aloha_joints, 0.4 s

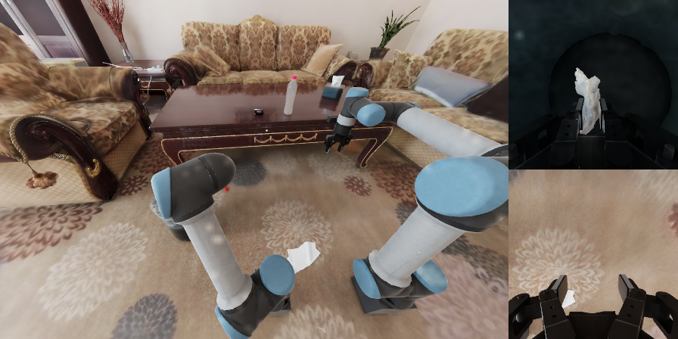R joints -178 -83 85 -92 -90 -8, 540 -104 475, -1 0 -100, 17 -99 0, 60. L joints -142 -50 101 -129 -90 -133, 373 705 80, -15 -12 -98, 16 98 -14, 17. Camera -164 341 970, 74 -2 -67, -1 -100 2
[-2.487, -0.881, 1.758, -2.256, -1.573, -2.315, 0.20, -3.112, -1.445, 1.479, -1.599, -1.572, -0.142, 0.70]

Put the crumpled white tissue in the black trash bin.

[-2.488, -0.859, 1.757, -2.272, -1.576, -2.316, 0.43, -3.112, -1.445, 1.479, -1.599, -1.572, -0.142, 0.70]
